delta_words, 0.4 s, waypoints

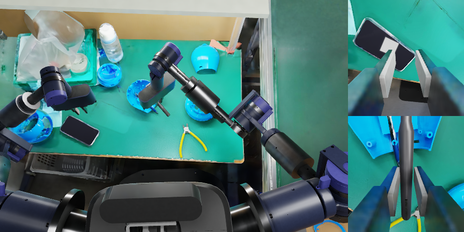R -84 1170 483, -5 100 4, 76 1 65, 16. L -383 1123 427, 1 100 -1, 98 0 21, 24. Camera 1267, -1 94 34, 100 1 0

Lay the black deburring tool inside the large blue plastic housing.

R left 36 down 17 away 46 tipaway 2 ccw 7 tipleft 1 close 16 L right 0 close 1
